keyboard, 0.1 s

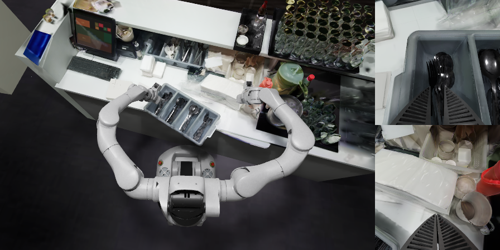R 368 1180 651, 1 91 42, 100 1 -3, 0. L -177 1321 725, 25 90 36, 83 0 -57, 22. Camera 1393, 1 93 36, 100 -1 0

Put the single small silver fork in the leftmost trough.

L> r17 s1
